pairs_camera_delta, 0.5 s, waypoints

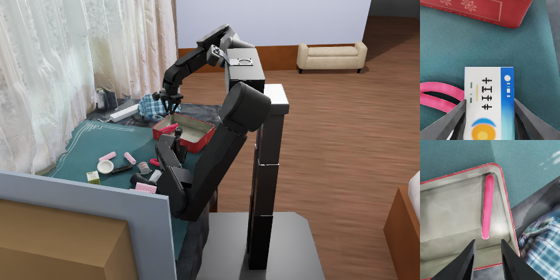R -190 -136 1832, -14 89 44, -71 -40 58, 30. L -139 83 1630, 11 43 89, 97 17 -20, 53. Base. Camera 1035, 0 -83 -56

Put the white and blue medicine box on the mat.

R: position x=+0 y=+0 z=+0 rotation rx=+0.0 ry=+0.1 rz=+0.0 grip=+1 | L: position x=+4 y=+17 z=+6 rotation rx=-1.3 ry=+0.5 rz=-0.8 grip=-3
